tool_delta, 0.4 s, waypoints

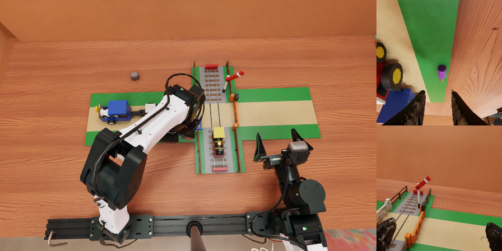R 256 612 190, -12 5 99, 99 -5 12, 96. L -101 718 232, -46 89 1, 3 3 -100, 31. Camera 795, 0 94 34, 100 0 0

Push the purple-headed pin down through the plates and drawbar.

R500500500500500500500 L497503510497496500501
